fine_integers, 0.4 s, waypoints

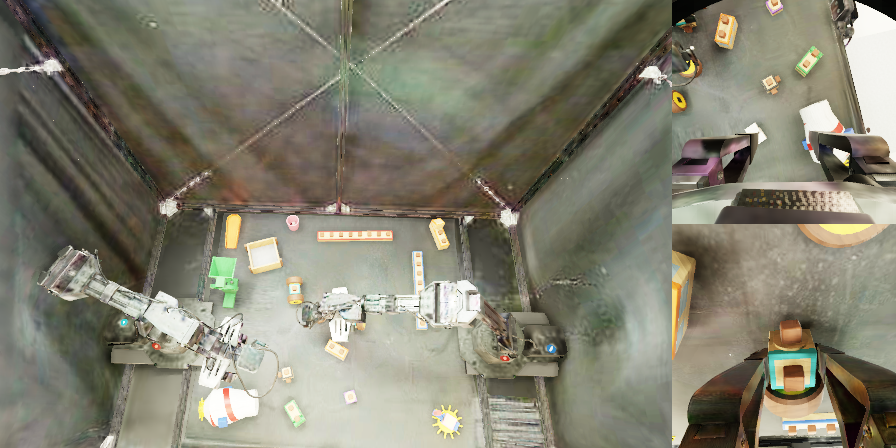R 46 -45 29, 1 -29 -96, 100 2 0, 31. L -102 234 228, -13 -28 -95, -97 25 6, 51. Camera -219 11 1244, 44 0 -90, 3 -100 2
4646,-4508,2936,20396,20784,-3033,3073,-10183,23402,22815,17648,-22494,2052,5076

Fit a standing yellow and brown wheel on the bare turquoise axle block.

4650,-4904,2642,20370,20704,-3094,0,-10183,23402,22815,17641,-22514,2041,5178
